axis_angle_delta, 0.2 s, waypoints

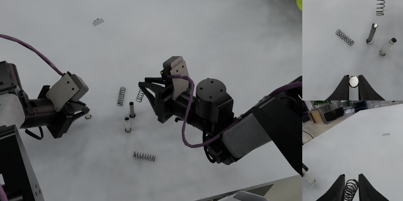R 475 0 116, 79 60 -13, 56 -79 -25, 15. L 467 154 84, 28 -73 -62, -93 -37 2, 10. Camera 10 106 815, 51 -13 -85, -24 -97 0

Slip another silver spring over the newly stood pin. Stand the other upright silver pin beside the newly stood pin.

right position: 0.3 0.7 -0.2; rotation: 0.09 -0.19 -0.98 0.5; gripper: 0.0
left position: 0.0 0.0 0.0; rotation: -0.13 -0.77 0.62 0.1; gripper: 0.0
